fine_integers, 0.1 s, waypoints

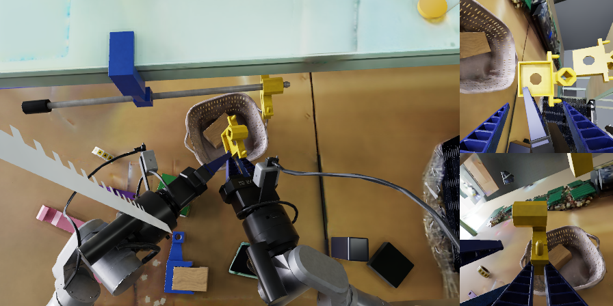R 431 -4 193, 89 35 -29, 22 -89 -39, 16. L 405 23 223, 68 -64 -36, 15 -36 92, 79. Camera 253 2 924, 24 0 -97, 0 -100 0
43144,-431,19267,-22094,517,-15068,1562,40533,2290,22340,18915,6436,6419,7860

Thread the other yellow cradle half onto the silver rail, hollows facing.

42582,-1647,19127,-22150,552,-15183,0,40292,3403,21974,18920,6433,6443,5126
